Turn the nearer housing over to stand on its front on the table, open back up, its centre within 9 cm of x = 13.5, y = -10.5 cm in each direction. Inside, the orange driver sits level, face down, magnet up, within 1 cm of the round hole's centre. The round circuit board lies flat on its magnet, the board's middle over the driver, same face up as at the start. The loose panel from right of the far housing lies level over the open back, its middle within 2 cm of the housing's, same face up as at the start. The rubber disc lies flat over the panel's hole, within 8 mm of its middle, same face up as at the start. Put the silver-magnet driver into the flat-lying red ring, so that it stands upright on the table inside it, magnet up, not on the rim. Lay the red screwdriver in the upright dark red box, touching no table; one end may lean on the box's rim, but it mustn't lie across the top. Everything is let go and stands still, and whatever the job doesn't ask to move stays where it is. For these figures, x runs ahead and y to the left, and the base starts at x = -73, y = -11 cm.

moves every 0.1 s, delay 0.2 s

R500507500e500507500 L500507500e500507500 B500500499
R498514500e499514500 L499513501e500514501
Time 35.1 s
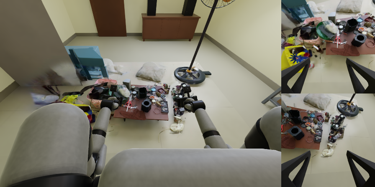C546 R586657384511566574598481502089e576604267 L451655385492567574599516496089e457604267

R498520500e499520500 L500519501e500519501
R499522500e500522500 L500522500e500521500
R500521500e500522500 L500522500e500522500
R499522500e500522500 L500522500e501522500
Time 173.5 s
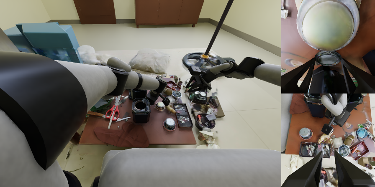C545 R566606360441581505494490599029e619539273 L517648374475596514450500414065e481548310

L500502498
L500486499
L500470500
L502453492500498500490
L500445486501495500490
L501445479501494500490
L498447478500493501490
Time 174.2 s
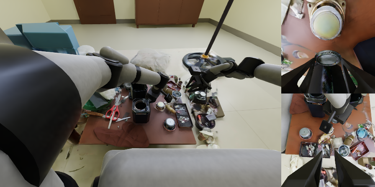C545 R566606360441581505494490599029e619539273 L519636371476596514451500413065e477541310

L494450473500493501490
L491453469500493501490
L483472469500494501490
L475489472500494501490
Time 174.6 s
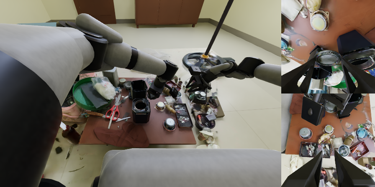C545 R566606360441581505494490599029e619539273 L519617360474596512458500409065e471526307

L475497475500494500490
L482499483499497500490
L485499491500498500490
L484500494
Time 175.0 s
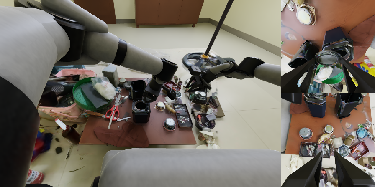C545 R566606360441581505494490599029e619539273 L511612349473596509465499406065e463519304

L482502492500497500490
L485502493
L489501494
L491502494499499501490
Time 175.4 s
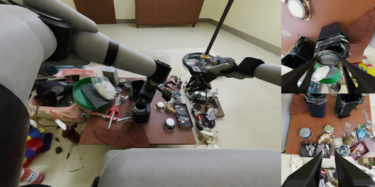C545 R566606360441581505494490599029e619539273 L505612347473596510467501405065e459518302

L492501495
L493501495499498500490e492502498
L492500495e491502497
L492501496
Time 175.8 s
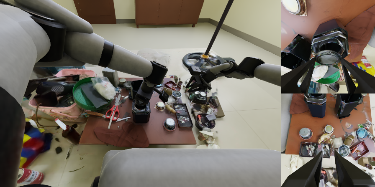C545 R566606360441581505494490599029e619539273 L502613346473596509469500405065e456518301

L496500497
L500499498
L501499498
L501499498
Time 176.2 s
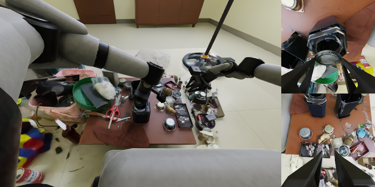C545 R566606360441581505494490599029e619539273 L499613345473596508470500405065e454518300

hold
hold
hold
hold
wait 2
